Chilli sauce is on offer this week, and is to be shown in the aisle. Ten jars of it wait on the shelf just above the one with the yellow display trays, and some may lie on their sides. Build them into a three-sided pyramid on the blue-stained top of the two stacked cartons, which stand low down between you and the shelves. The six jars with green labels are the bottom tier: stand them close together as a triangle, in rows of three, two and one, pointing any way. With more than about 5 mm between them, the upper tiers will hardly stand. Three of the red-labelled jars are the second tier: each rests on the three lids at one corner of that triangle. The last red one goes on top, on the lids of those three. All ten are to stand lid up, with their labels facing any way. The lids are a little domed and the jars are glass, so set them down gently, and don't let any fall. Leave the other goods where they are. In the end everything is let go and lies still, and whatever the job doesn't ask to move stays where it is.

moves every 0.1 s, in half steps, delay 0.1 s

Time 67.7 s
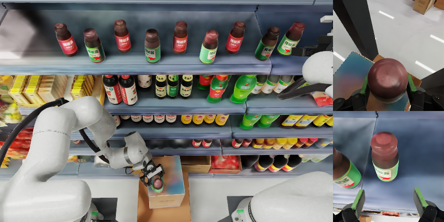C558 R632657416492565576599500511081e616596258 L496837331542569441419499441058e419689359

R490500585 L502512502
R494498582 L504510496
R498496576 L504510494
R501494568 L505510492
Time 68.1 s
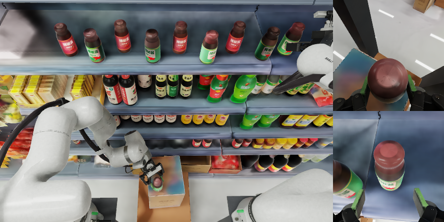C558 R629658425491566575599502511081e617594266 L496838332542569441419499441058e419689359

R501492560504502496500 L505512492
R502490554504502496500 L504510494
R505490546506502496500 L504508496
R503490542506502496500 L502506498
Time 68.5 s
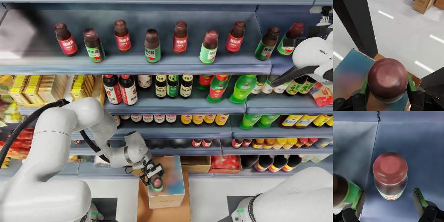C558 R629659429491566574599502511081e616593271 L496839331542568440419498441058e419690359

R503492542506502496500 L502506500
R503492540506500496500 L502506500
R503490534506500496500 L502508500
R504490530506500496500 L502508500
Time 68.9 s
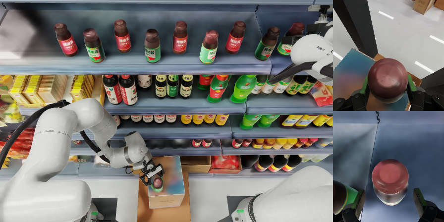C558 R628659431491566574599502510081e616592274 L496840332542568440419498441058e419691359

R504488524506500496500 L500506498
R504488522506500496500 L500504498
R504490522506500496500
R504490520506500496500
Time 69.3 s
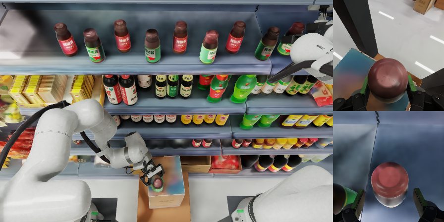C558 R629659432491566575599502510081e616592275 L496841331543568440419498441058e419692358

R503492518504500496500
R501496514
R501498508
hold
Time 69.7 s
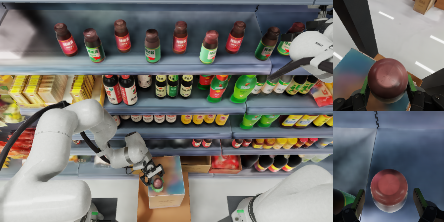C558 R629658435492565576600500510081e616592277 L496841331543568440419498441058e419692358

hold
hold
hold
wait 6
R498500496500500500460 L500500500500500500522
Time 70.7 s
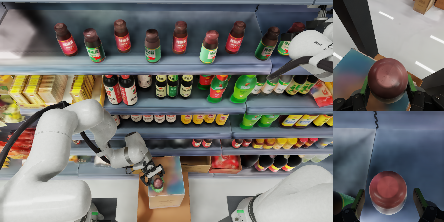C558 R629658435493565576600500510081e615592277 L496841331543568440419499441058e419692358

R498500496500500500460 L500500500500498500522
R498500496500500500461 L500500500500498500522
R498500496500500500471 L500502504502498500514
R498500496500500500480 L500502504502498500506
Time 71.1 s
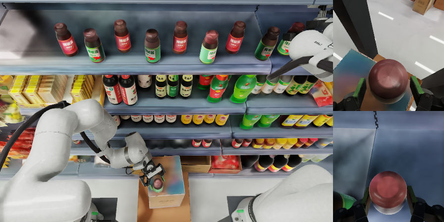C558 R629658435493565576600500510058e615592277 L496841331542567439419498441080e419692358

R498500496500500500482
R498500496500500500482
R498500496500500500482
hold
hold
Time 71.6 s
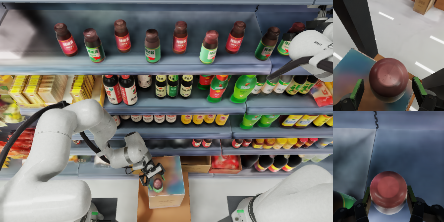C558 R629658435493565576600500510058e615592277 L496841331543567440419498441080e419692358

hold
hold
R500488500 L493498510
R500474500 L487492519
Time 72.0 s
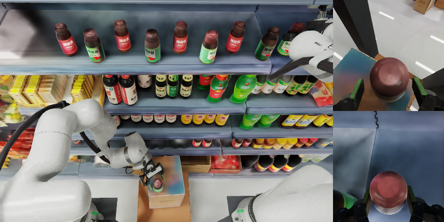C558 R629658434493565576600500510058e615592277 L496841332543568440419499441080e418692359

R500472502 L468470526504498502500
R502468502 L452448530506496504500
R502468506 L452442524506496504500
R502468498 L444428522507494511500
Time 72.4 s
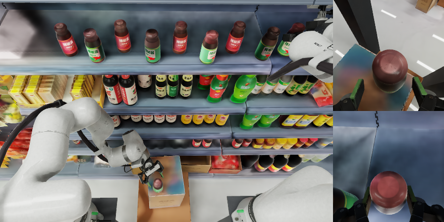C558 R629657433493565575600499510058e614592276 L493837336544569443421500438080e415688359

R503470490 L438420521511490519500
R503470482 L434414521512486525500
R503470484 L443426514508488523500
R505470466 L439422513508486525500
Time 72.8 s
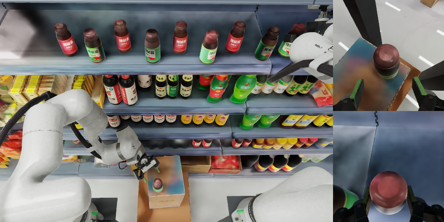C558 R629657431494566575600499510058e614592273 L487828341543575450425500434080e412677361

R504470452 L437418517510484527500
R505470436 L430414521512480531500
R502468444 L439426515508484527500
R503468432504498504490 L439424517508482527500
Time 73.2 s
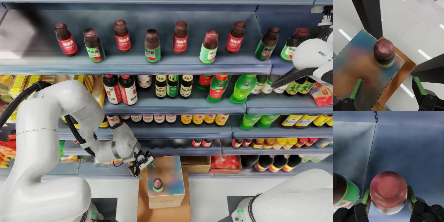C558 R630657424494566575600498510058e614593266 L480819344540582458430497428080e411663360

R504468422504498504490 L438424521510480529500
R505468410 L438420525512478529500
R504468422 L446430520508482527500
R502468418 L448430522508482527500
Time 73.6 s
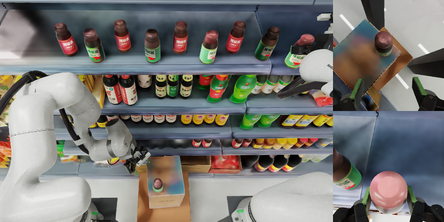C558 R632656413493566575599499510058e614596255 L474810348536587466438495422080e412651358

R502470414 L448428526510478527500
R503472406 L448424530512476527500
R502472420 L456434523510480525500
R479486430498496502490 L456432523510478525500
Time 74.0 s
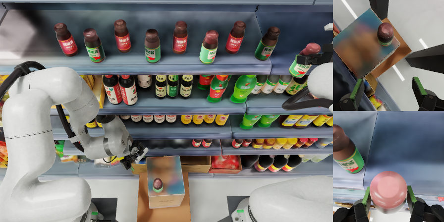C558 R632656401493566575599499511058e612601242 L468801352530592474446494416080e415639355

R456502441490492499490 L458428527510474525500
R438516445484488497490 L456422531512470527500
R453508462488492497490 L464438523510478521500
R452512474488492497490 L468436524508478521500
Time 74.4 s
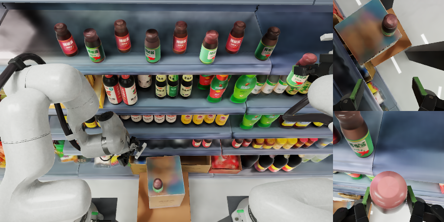C558 R624661392489571569598498517058e609606234 L463792356524596483457494410080e419628349

R447516482486492495490 L472436526509474519500
R437524483480490495490 L472432530510470521500
R447516488484492495490 L476440526509474517500
R446520492484490495490 L480436525509474517500
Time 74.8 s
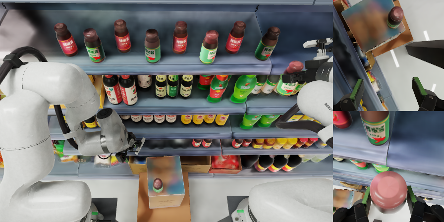C558 R615667389488577562597496523058e607606233 L460786359519597488467495406080e423620343

R444524494484490495490 L484434525507470517500
R434530493480486495490 L484430527507468517500
R442522500484490497490 L490438521505472514500
R440524503484488497490 L497436518503472512500
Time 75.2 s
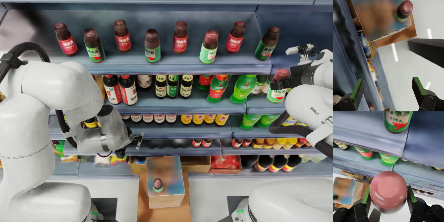C558 R606674385487583554595495531058e606605234 L457778364512599496480498402080e430612335

R438528503484486497490 L499432514501468510500
R430536503482484495490 L501428516501464508500e532442418
R441528506486486497490 L503436512500470506500
R439530505486486495490 L505432508500470504500
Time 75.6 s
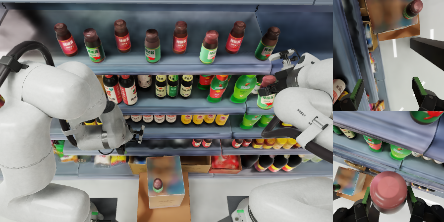C558 R596682383486588546592495539058e607603238 L456771367508600499495500400080e434606327

R439534505484484495490 L505430508498468504500
R432540503482482495490 L507426509498464502500
R441530506486486497490 L512434505498470502500
R441534506486484495490 L512430503498470500500
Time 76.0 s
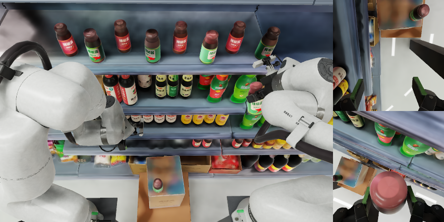C558 R589690381485591538588495547058e608600243 L456765369507600501508501400080e436602320

R439538505486482495490 L512426503498468498500
R433546505486480495490 L510420503498466498500
R443536508488482497490 L510430501498472496500
R441540512490480495490 L510424499498472496500
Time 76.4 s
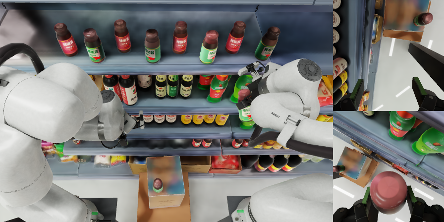C558 R580699378485595528583496555058e609596251 L456755372506600503524502403080e434597311

R439542513490478495490 L508420499498468494500
R433550515490476495490 L506414498498466494500
R443540518492480497490 L508424497498472494500
R440544520492480497490 L506418496499472492500
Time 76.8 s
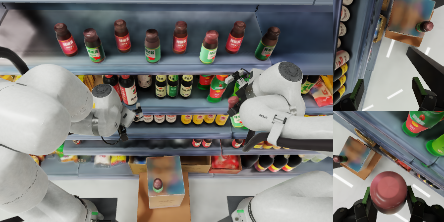C558 R574707375486597522577497563058e608594258 L456747373507600505536502407080e430593303

R438548521492478497490 L504414496501470492500
R432556521492474497490 L502408498501466492500
R440544524494478498490 L500420498501472492500
R442550526494476496490 L494414498503472492500
